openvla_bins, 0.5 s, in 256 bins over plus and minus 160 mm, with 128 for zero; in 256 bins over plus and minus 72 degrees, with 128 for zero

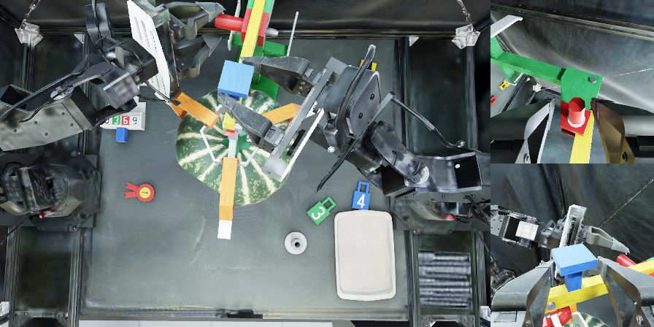R -9 -97 379, -85 -52 7, 53 -83 19, 45. L -44 -199 461, 68 -64 37, 7 -44 -90, 39. Camera 853, 0 -9 -100

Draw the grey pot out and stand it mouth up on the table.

148 139 123 128 128 128 189 115 138 123 127 127 127 163
